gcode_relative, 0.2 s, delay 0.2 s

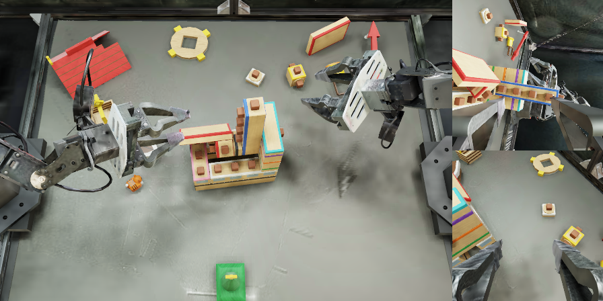R 145 -145 142, 34 66 -67, 87 -48 -3, 53. L 36 87 207, 50 -82 -28, 18 -22 96, 52. Camera -267 12 839, 38 0 -92, 1 -100 0

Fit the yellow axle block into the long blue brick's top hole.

T1 G91 G1 X3.7 Y-1.9 Z2.0 A-0.8 B1.5 C-4.0 S54.4
T2 G91 G1 X0.3 Y-3.9 Z3.3 A2.0 B-6.6 C-3.4 S51.9
